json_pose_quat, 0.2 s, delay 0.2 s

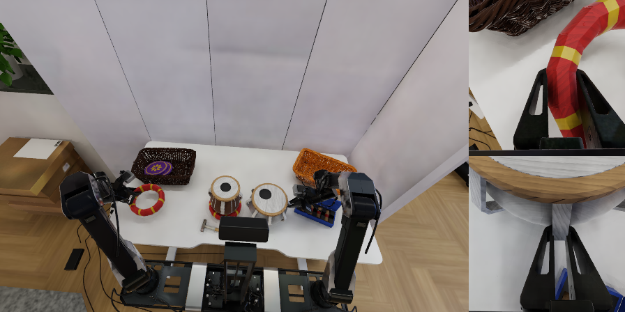R 320 -230 91, 0 70 -71, 100 0 0, 12. L 348 474 74, 60 -31 -74, -50 -86 -5, 26. Camera -130 13 928, 65 2 -76, 6 -100 2
{"right": {"position": [0.320, -0.230, 0.091], "rotation": [0.269, -0.653, -0.655, -0.269], "gripper": 0.012}, "left": {"position": [0.348, 0.474, 0.074], "rotation": [0.074, 0.897, -0.251, 0.356], "gripper": 0.026}}

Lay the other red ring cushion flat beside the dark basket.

{"right": {"rotation": [0.269, -0.654, -0.655, -0.269], "gripper": 0.000}, "left": {"position": [0.341, 0.368, 0.081], "rotation": [0.094, 0.895, -0.255, 0.354], "gripper": 0.000}}
